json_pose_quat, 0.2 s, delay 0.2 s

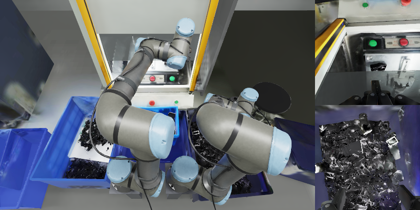R 303 -470 447, -1 0 -100, 0 -100 0, 87. L 592 -145 750, 46 -1 -89, 1 100 0, 0. Camera -197 -25 1441, 55 0 -84, 0 -100 0
{"right": {"position": [0.303, -0.470, 0.447], "rotation": [0.000, 1.000, -0.001, -0.003], "gripper": 0.087}, "left": {"position": [0.592, -0.145, 0.750], "rotation": [0.235, 0.006, 0.972, -0.002], "gripper": 0.000}}

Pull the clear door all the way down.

{"right": {"position": [0.304, -0.470, 0.447], "rotation": [0.001, 1.000, -0.001, -0.003], "gripper": 0.088}, "left": {"position": [0.594, -0.142, 0.724], "rotation": [0.234, 0.005, 0.972, 0.000]}}
